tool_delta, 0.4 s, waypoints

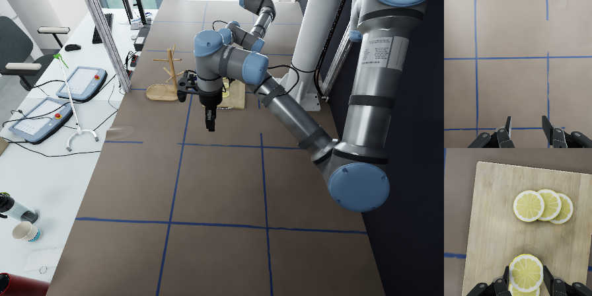R 12 952 1127, 1 100 0, 100 -1 4, 57. L -36 655 572, 0 100 0, 5 0 100, 56. Camera 999, 0 82 58, 100 0 0

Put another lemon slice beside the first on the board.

R490502503500500513460 L500500500500500500501
